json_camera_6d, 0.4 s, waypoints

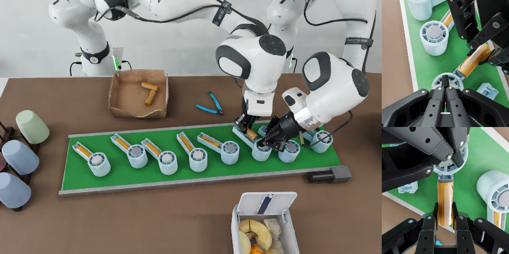R 185 4 982, -3 59 81, -76 51 -40, 22. L 228 53 940, -50 47 73, 12 -79 60, 0. Camera 880, 2 -59 -80
{"right": {"position": [0.185, 0.004, 0.982], "rotation": [0.652, 0.623, -0.432, -0.758, 0.512, -0.405], "gripper": 0.022}, "left": {"position": [0.228, 0.053, 0.940], "rotation": [-0.855, -0.388, -0.345, 0.120, -0.794, 0.596], "gripper": 0.000}}

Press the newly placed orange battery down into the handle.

{"right": {"position": [0.183, 0.013, 0.995], "rotation": [0.650, 0.625, -0.432, -0.759, 0.512, -0.403], "gripper": 0.000}, "left": {"position": [0.231, 0.054, 0.950], "rotation": [-0.864, -0.379, -0.332, 0.121, -0.796, 0.593], "gripper": 0.000}}
